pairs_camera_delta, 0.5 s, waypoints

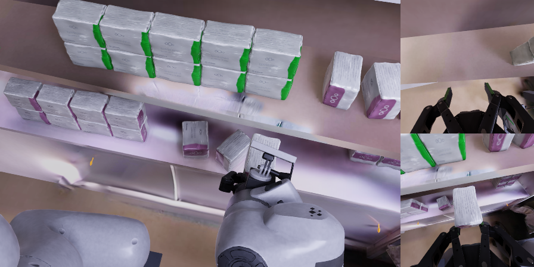R 123 96 820, 20 -24 95, 95 27 -13, 51. L -493 -189 848, 10 3 99, 98 17 -11, 88. Camera 1046, 0 -50 -87

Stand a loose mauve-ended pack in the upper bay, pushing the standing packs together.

R: position x=+28 y=-53 z=-90 rotation rx=-0.7 ry=-0.5 rz=+1.4 grip=-41
